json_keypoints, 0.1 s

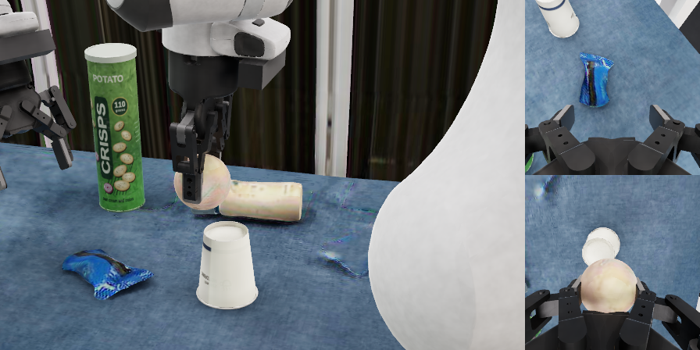R 415 96 160, 1 5 -100, -100 6 0, 51. L 450 324 129, -25 -40 -88, -85 52 0, 85. Camera -420 -162 550, 89 20 -41, 22 -98 0
{"right": {"points": [414.0, 90.3, 280.0, 450.1, 93.9, 160.3, 379.4, 98.3, 160.0]}, "left": {"points": [479.5, 372.0, 234.6, 405.0, 351.8, 128.8, 494.3, 297.0, 128.3]}}

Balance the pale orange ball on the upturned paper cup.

{"right": {"points": [426.8, 75.8, 278.4, 443.0, 79.0, 158.5, 412.2, 81.9, 158.4]}, "left": {"points": [479.6, 372.3, 234.6, 405.1, 351.9, 128.8, 494.5, 297.1, 128.4]}}
